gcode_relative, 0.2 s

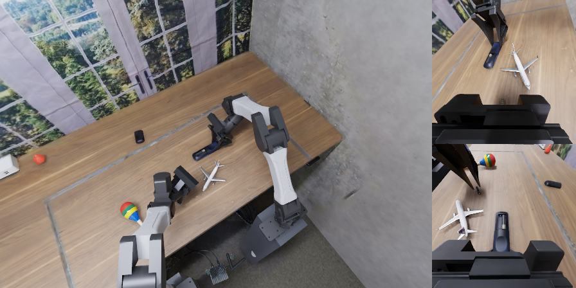R 422 -222 17, 2 76 -65, 100 -4 -2, 38. L 326 12 29, 35 -68 -64, -93 -26 -24, 25. Camera -48 97 991, 42 -28 -86, -56 -83 0

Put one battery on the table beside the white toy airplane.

T1 G91 G1 X0.0 Y0.0 Z0.0 A0.0 B0.0 C0.0 S26.8
T2 G91 G1 X0.7 Y-0.3 Z-5.3 A0.0 B-0.4 C2.6 S25.0
